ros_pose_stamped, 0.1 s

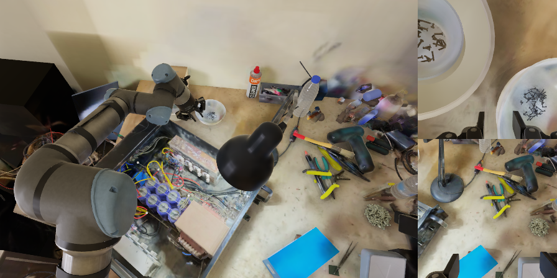R 373 -406 438, 48 1 -88, 2 -100 0, 88. L 845 87 40, 18 -31 -93, 47 -81 36, 34. Camera 227 -43 865, 52 7 -85, 13 -99 0
right_pose: {position: {x: 0.3730, y: -0.4058, z: 0.4375}, orientation: {x: -0.969, y: -0.009, z: -0.248, w: 0.002}}
right_gripper: {position: 0.0876}
left_pose: {position: {x: 0.8455, y: 0.0869, z: 0.0404}, orientation: {x: 0.950, y: 0.255, z: 0.047, w: 0.176}}
left_gripper: {position: 0.0343}

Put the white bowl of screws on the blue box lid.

left_pose: {position: {x: 0.8456, y: 0.0869, z: 0.0405}, orientation: {x: 0.950, y: 0.255, z: 0.047, w: 0.176}}
left_gripper: {position: 0.0305}
